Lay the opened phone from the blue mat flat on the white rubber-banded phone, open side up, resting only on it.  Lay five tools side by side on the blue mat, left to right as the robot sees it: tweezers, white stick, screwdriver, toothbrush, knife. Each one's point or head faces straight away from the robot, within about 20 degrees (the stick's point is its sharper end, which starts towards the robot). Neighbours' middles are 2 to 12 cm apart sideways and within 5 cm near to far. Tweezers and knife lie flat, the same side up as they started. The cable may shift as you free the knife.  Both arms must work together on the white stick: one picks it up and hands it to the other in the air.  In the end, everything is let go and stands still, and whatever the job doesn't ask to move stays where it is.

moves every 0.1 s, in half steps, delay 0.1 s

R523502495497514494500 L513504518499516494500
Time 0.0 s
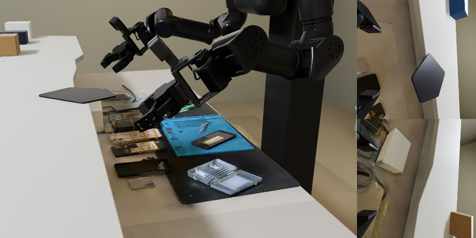C519 R427579620433560456446503584108e550540649 L471576464418557498497499600108e588541510

R549504489494526489500 L526508539498532486500
R570508480492534485500e564502455 L540514555495546480500
R576508483494540483500e566494468 L546516570493556477500e545462407
R595510474491542479500 L553518573490562475500e541454401
R605510469491546477500 L555520575488564475500
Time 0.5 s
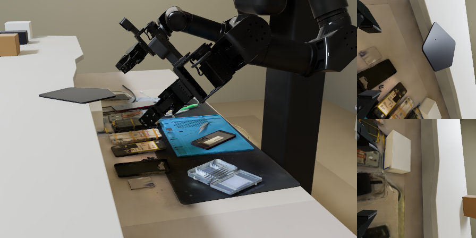C519 R440580618430566473474512596108e560540642 L480578477431569524533500594108e594536497

R611514474494538473500 L555522577485564478500
R616514478497530468500 L555520577483564478500
R609514483501512465500 L556520579481564480500
R601512486503500465500 L551516578479564483500
R591508499509486464500e487502510 L553518577478564485500
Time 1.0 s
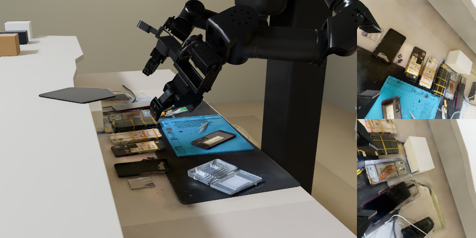C519 R468584612445583488503516599108e571537644 L494583496466584542579500562108e596526479

R589510502511472460500 L553516577476566489500
R574506510511464462500 L554516579477566491500
R570506506509462460500e421496598 L553516577477564493500
R570510510511460460500e405464669 L553516577475564497500
R576514511512458460500e390440681 L553516577476564499500
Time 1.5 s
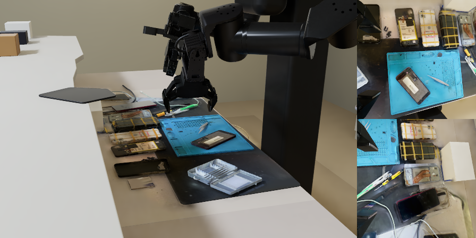C519 R489585611479597485483512598108e562537653 L507588514496595532600501509108e590521471

R567516517516464467500 L554516579476564501500
R553508507510470474500 L552514580477564505500
R527504502504484487500 L554514581479564507500
R507502503502494498500 L554514579479562509500
Re476476528 L546512568485552508500
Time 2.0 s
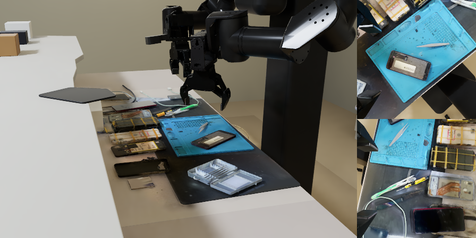C519 R501587613503599490463510592108e543526679 L520592532503600507588501453108e584523473

Re469468535 L538510557489544506500
R499500504 L520506529494522503500
L508502513500506500500
hold
hold
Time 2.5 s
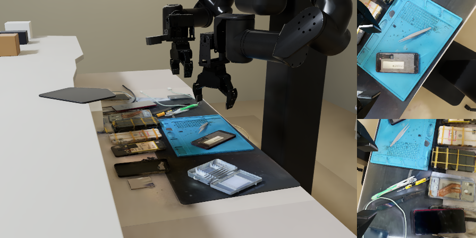C519 R502587612504599490462511592108e540524682 L526593541500600500575500434108e582526476

hold
hold
hold
hold
hold
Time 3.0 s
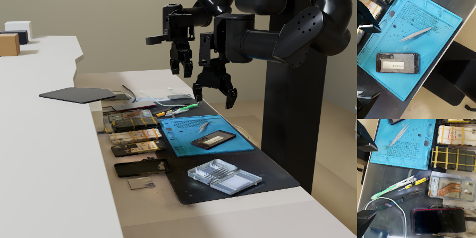C519 R502587612504599490462511592108e539523682 L526593541500600500575500434108e582526476

hold
L502518500500500500495
L502538498500502500495
L507560495500502500487
L507570495500502500490
L511572494498502498490
L508568497498500498495
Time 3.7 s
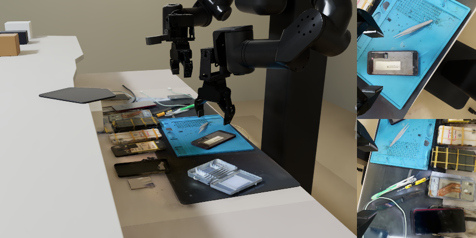C519 R502587612504599490462511592108e539523683 L526605540499600500574501432094e582527478

L506556499
L506546499
L504530499
L504520499
L502510500
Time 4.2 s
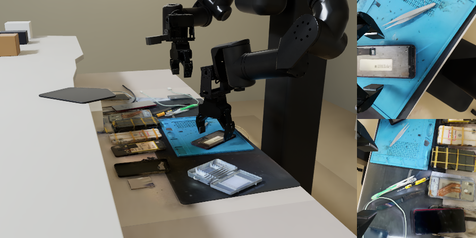C519 R502587612504599490462511592108e539523683 L527617539500600500574500433091e582530481

L502504500
L502502502500500500460
L502502502500500500460
L500500502500500498470
L500500500500500498481
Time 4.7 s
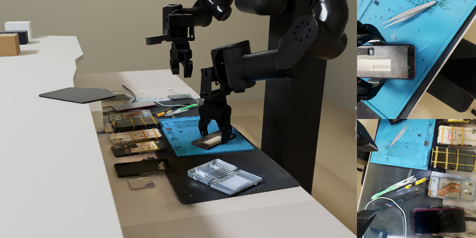C519 R502587612504599490462511592108e539523683 L527618539500600500574500433070e582530481

L500482500502500500481
L500466500502500500481
L498456498
L496454499
L496472499
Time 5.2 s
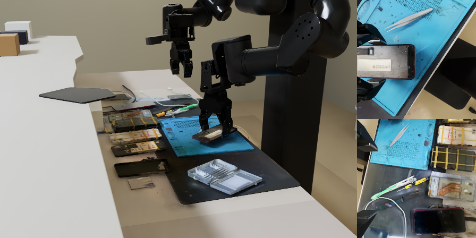C519 R502587612504599490462511592108e539523683 L527611540501600500574500432071e582529480

L496488499
L497496496
L497498496
L497498496
L497498496
L499498496
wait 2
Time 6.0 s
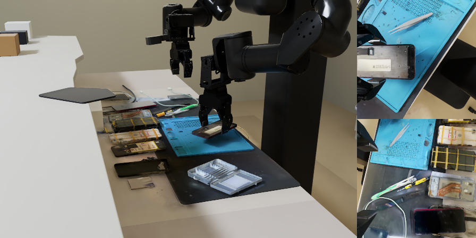C519 R502587612504599490462511592108e539523683 L527609540500600500574500432071e580528479

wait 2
L472500504500508500490
L442500506500514500490
L406498509498520502490
L388498510498526502490
L376498511498528502490
L374498510498528502490
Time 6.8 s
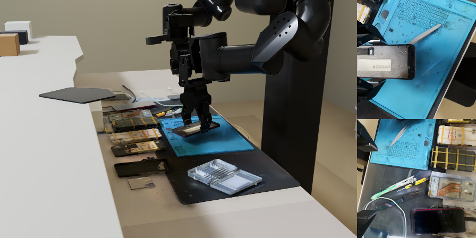C519 R502587612504599490462511592108e539523683 L510609542501600500561500421071e567530484

L374498510498528502490
L374498510498528502490
L376498509498528502490
L378498509498528502490
L398506504498522500490
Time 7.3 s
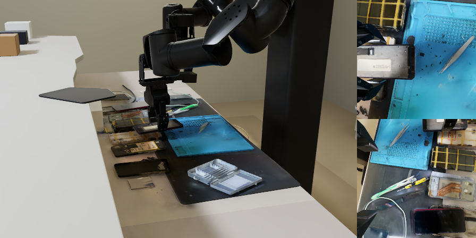C519 R502587612504599490462511592108e539523683 L480609546500600501538501408071e540525495

L415514502496518501490
L449524495496510501490
L473526496498506500490
L493526493
L497518496
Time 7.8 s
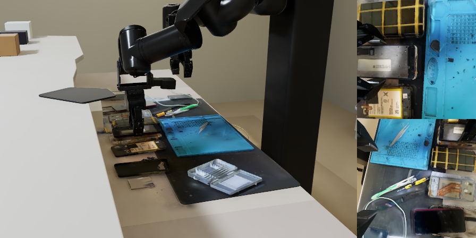C519 R502587612504599490462511592108e539523683 L465614547500600501527501404070e523517510

L500508498
hold
L500500500498500500514
L500500500498500500513
L500500502500500500511
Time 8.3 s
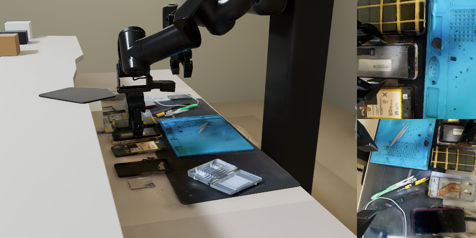C519 R502587612504599490462511592108e539523683 L465615547500600500528500404076e522517512

hold
hold
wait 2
L504482501
L508464503500496500500
L526454510500484500496
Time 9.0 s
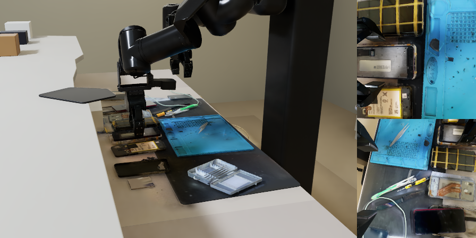C519 R502587612504599490462511592108e539523683 L465613547500600499528499404082e524518510

L545456520502476500500
L576468536504466501488
L594478539502456502490
L612486549504452499485
L614486550504450499490e602548490
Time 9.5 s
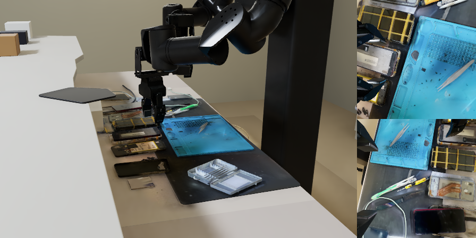C519 R502587612504599490462511592108e539523683 L484604554500600498559499420068e545530500

L616486548504448499485e597540500
L618488546502450500490
L618490548504452497485
L616490548504454497490
L595490541504462497489
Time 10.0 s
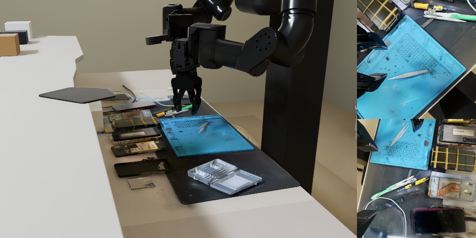C519 R502587612504599490462511592108e539523683 L508601563499600498588500452049e566539502

L580492539504470497494
L543496518502482498500
L520500511e502500500
Le491498493
L497500496
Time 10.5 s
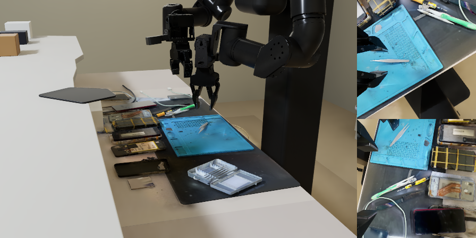C519 R502587612504599490462511592108e539523683 L520599570501600501595500469041e576541508

L499500494
L499500496
hold
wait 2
L500518498
L500536498
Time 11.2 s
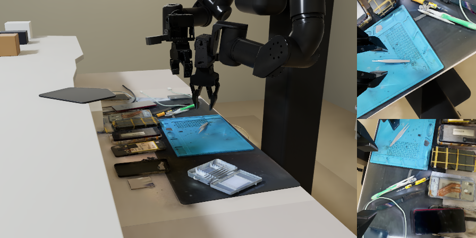C519 R502587612504599490462511592108e539523683 L520600569500600501595501468041e576541507

L501554496498500498489
L502560498500500500489
L502552500500500500491
L504544497
L500530500
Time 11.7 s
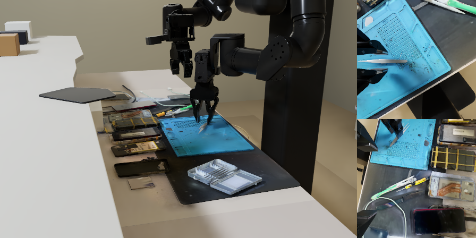C519 R502587612504599490462511592108e539523683 L520612568499600500595501468029e576542508

L502520500e490500499
L501510504e490500497
hold
L500502500500500498472
L500502500500500498471
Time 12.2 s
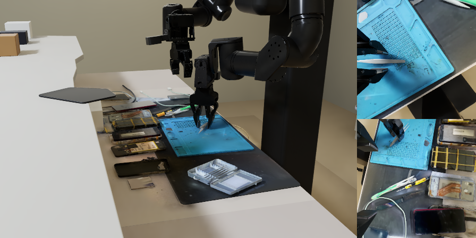C519 R502587612504599490462511592108e539523683 L520616568500600500595500468023e575542509

L500500500500500500483
L500500502500500500491
L500482502500500500491
L500464502500500500491
L498456502
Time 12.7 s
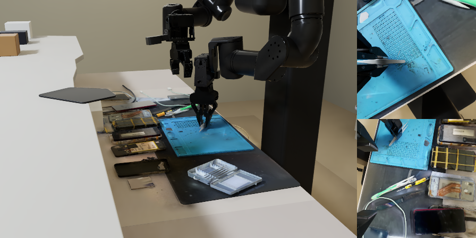C519 R502587612504599490462511592108e539523683 L520613569500600500595499468010e575542508

L500458498
L500474498
L500492498
hold
hold
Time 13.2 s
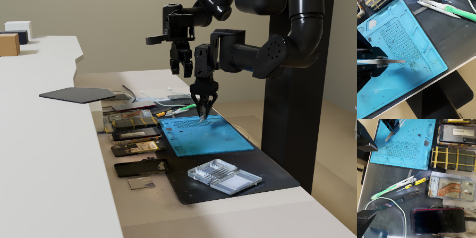C519 R502587612504599490462511592108e539523683 L520607569500600500595500468010e574541506

R508514517504486501481 L502500484500516500491
R519528532507470503481 L504500469500532500491
R530540544509458505460e476468528 L501498451500548500491
R536546552511450505460e474464532 L502496445500558502491
R533540550511452505460 L501496437498562502491
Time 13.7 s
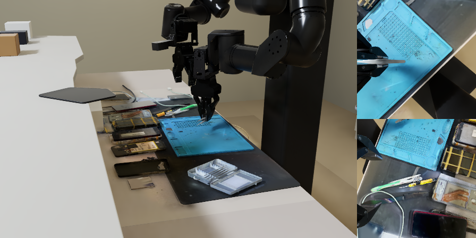C519 R505593619502600495442505581073e537519686 L522607563501600501583500444010e572537496

R530534538507462505470 L503496437498564502491
R519518522505480503483e482474519 L501498437498562502491
R513504508502494500492e470472518 L501500437498560502491
L501512451498548502491
L500524458498536500491
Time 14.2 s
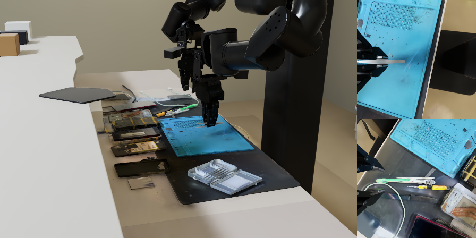C519 R510599626499600500426500567034e532513690 L523608547500600501537501407010e566527478

L501534476498520498491
Re478486505 L498536484498508500491
Re475482508 L500528498
L502520500
L500510500
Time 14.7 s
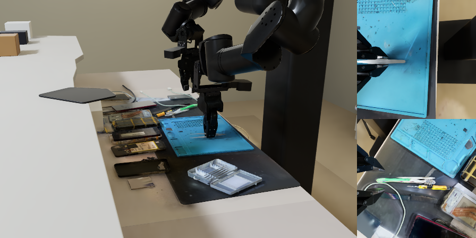C519 R510599626499600500426499567034e530511691 L523614544500600500528500404010e563525477

L502504500
L502500502500500500514
L502500502500500500513
L502500502500500498510
Re488494502
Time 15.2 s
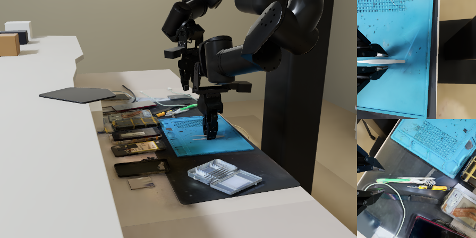C519 R510599626500600500426500567034e530511691 L524615544500600500528500404020e563525477

Re490494501
hold
hold
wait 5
R500518498 L498480498
R500536498 L496458499502500502500
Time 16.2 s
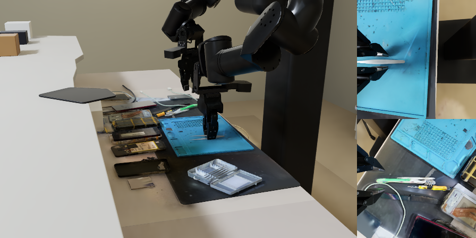C519 R510600625499600500425500567034e529511691 L524614544501600500528499404021e563524476

R502552498500500498488 L488438500508504503500
R500558498500502498488 L486430498512508502500
R500552498502502500490 L473430496517512506506
R500546498 L469432494521514507506
R499532496 L466434491523514507507
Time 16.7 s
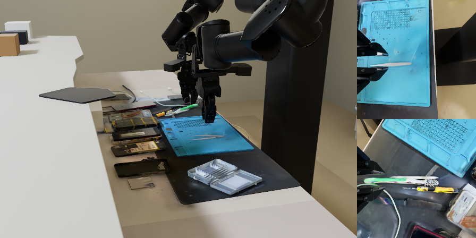C519 R509612625500600500426500567021e530515688 L521600545500599511521511403024e563519471

R500520498 L466434491523514507500
R500510498 L466436491521514505506
L467436493521514505505
R500500500500500500479 L471448492517512506505
R500500500500500500479 L474460490513510506500
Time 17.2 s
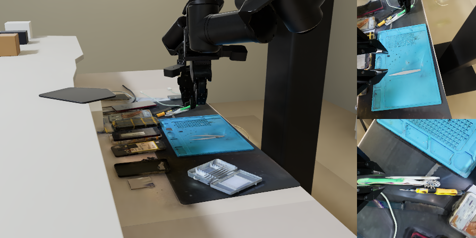C519 R510615625500600500426500567013e530517686 L514582544499594533506533406033e561510463

R500502500500500500488 L485478494507504503500
R500502500500500500488 L491492493
R500484500500500500488
R500466500
R498456502
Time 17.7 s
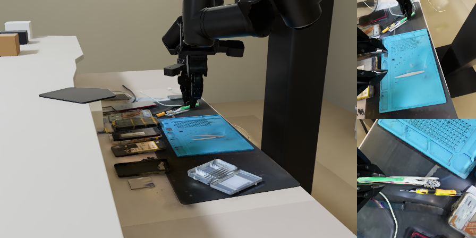C519 R510613624500600500426500567013e530517687 L512580544499593536503536407035e560507462

R499456504
R499474504e490482512
R497492505e491488507
hold
hold
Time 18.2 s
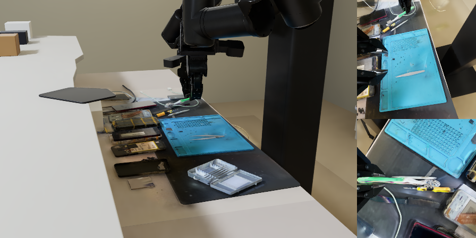C519 R509607625500600500426500567013e529514689 L512580543499593535503535407035e560507462

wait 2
R510500472500510500490
R518498443500518500490
R533500404498526498490
R537500390498532498490
R545500376495534497490
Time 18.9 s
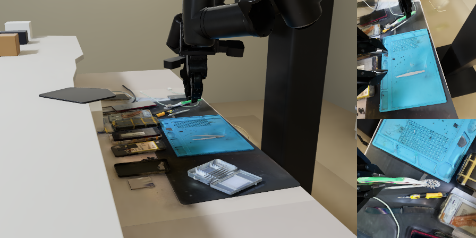C519 R513606612499600501437498577013e533523681 L512580543499593535503536407035e560507462

R545500378498534498490
R547500378498534498490
R548500380497532496490
R539512404497526496490
R530524425498520498490
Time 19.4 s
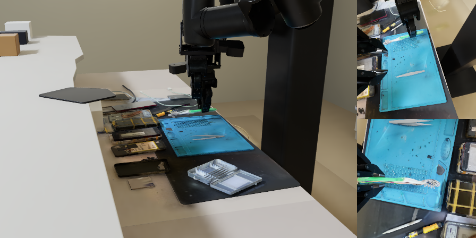C519 R522606583499600500463499593013e545537660 L512580543499593535503536407035e560507462

R518534459500512498490
R513536478
R503530495e486502498
R502520498e482500503
R500510502
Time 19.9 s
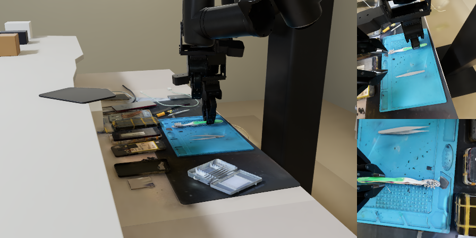C519 R525614575500600500470500595013e548540652 L512580543499593536503536407035e560507462

hold
R500502500500500500514
R500502500500500500512
R500500500500500500509
hold
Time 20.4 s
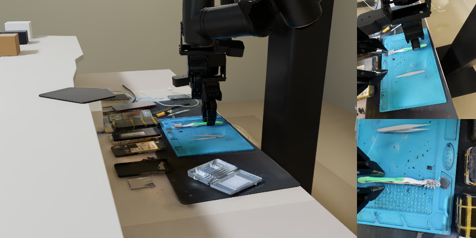C519 R525614575500600500470500595022e547540653 L512580543499593535503536407035e560507462

hold
hold
R498482502
R497464507
R485458524500490500500
R476458542500484500500
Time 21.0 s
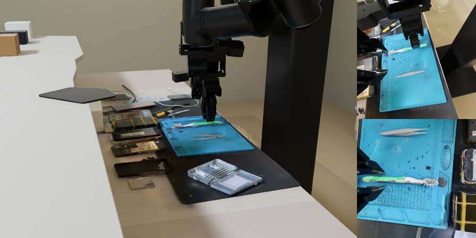C519 R525610576501600500468500595023e545539655 L512580543499593535503536407035e560507462

R453468565500476502500
R444476579500470502500
R432482592501466504507e416452577
R433482594501464504507e412440577
R433484596503464504507
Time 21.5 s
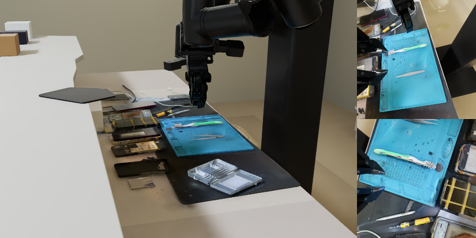C519 R515603594501600499445501584026e533531669 L512580543499593535503536407035e560507462

R440486589502466502500
R448488574500472502500
R454488563501478504500
R475492534500488502500
R488496512e487488508
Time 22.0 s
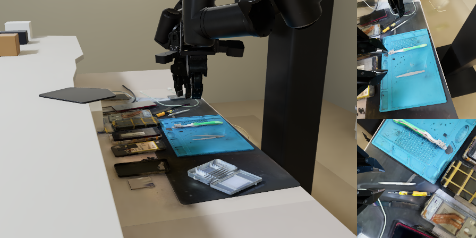C519 R503600613500600500426500567031e521519681 L512580543499593535503536407035e560507462

hold
hold
hold
hold
R500516498
R500534500500502500500
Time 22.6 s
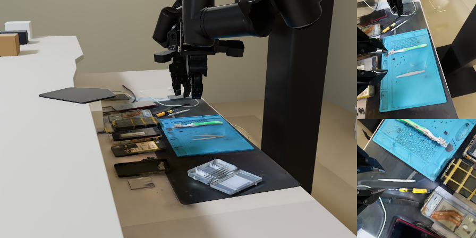C519 R502601613500600500426500567031e520518681 L512580543499593535503536407035e560507462

R504552501502504500490
R506560501502504500490
R508554499500502498491
R506544499
R504530501
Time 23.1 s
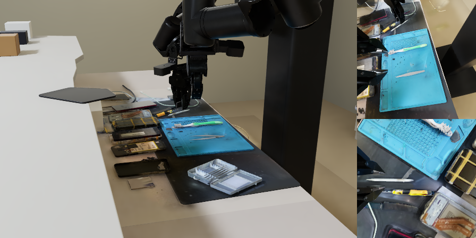C519 R501613613499600500427500568021e522522679 L512580543499593535503536407035e560507462

R502520500
R500510500
R500504498
R500502498500500500479
R500502498500500500479
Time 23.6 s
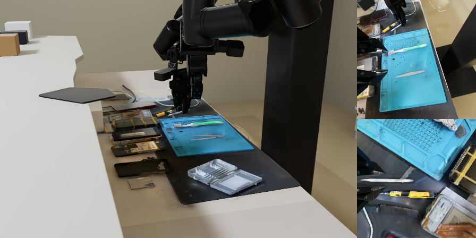C519 R502616613500600500427500568011e522523678 L512580543499593535503536407035e560507462

R500502500500500500489
hold
R500484500
R500466500
R498456500
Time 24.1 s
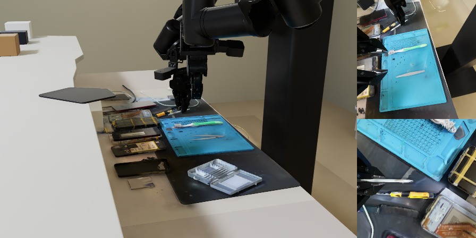C519 R502614613500600500427500568005e522522678 L512580543499593535503536407035e560507462

R498456502e488480516
R498474502e488484512
R494492503
hold
hold
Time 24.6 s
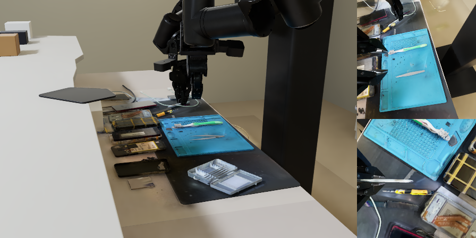C519 R502608613500600500427500568005e520520679 L512580543499593535503536407035e560507462

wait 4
R500496488503484506496 L501504504504502499500
R501494476507468509496 L503506506508506499500
R504490455508454513496 L501512508510508499500
R501490447508444517496 L499512510512508498500
R504488441507438519496e447510443 L502514512514510498500
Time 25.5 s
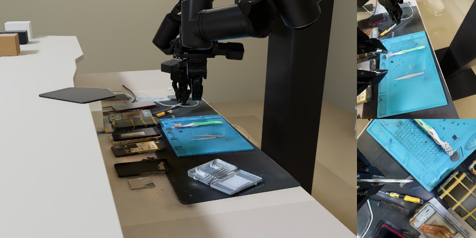C519 R502607608491600505413490548005e516523673 L513581545501591541500541409035e560508462

R501488439505436520495e443502443 L502514512514510500500
R498488444503434522496 L502514512514510500500
R502486441501434522496 L504514512514510498500
R506486443499436522495 L504514512512510498500
R504486443497434523496 L502514512512510498500
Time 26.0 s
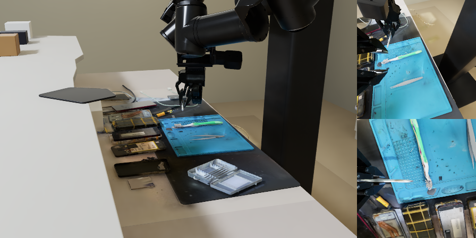C519 R502604594471596497404471494005e504523660 L514584548506585552492553415035e558509464

R504486445495434521496e414446446 L502512514514510498500
R502486445493434521496e410436436 L502514512514510498500
R495486448491434521496 L502514512514510498500
R499486448489434520496 L500512512514508498500
R499488452487434520496 L499510510510506499500
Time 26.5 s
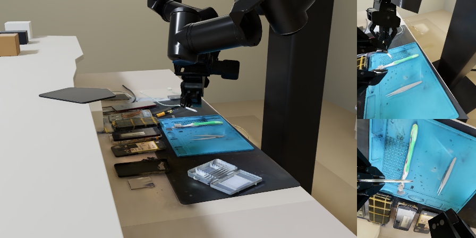C519 R504601579464588470429453448005e486510646 L515587551512577562485563424035e555511467

R501488453486434518496 L501508508508506499500
R500490456486438514496 L501504506504504499500
R496490456484440512496
R493492467488448512496
R492494475489458510496
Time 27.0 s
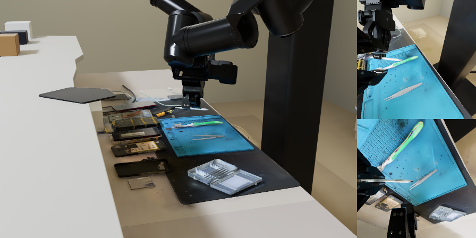C519 R506598565479577440471436429005e474493629 L514588552514575565483566427035e553512468

R494498485495478505495e495484495
R492502499501494504496e499500510
hold
R502498498
R501498496
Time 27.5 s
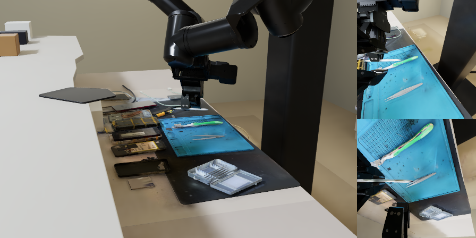C519 R505597563485575435483434427005e473488626 L514588552515575565483567427035e553512469

hold
hold
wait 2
L503510510
L505520518500498498500
L508528527499498496492
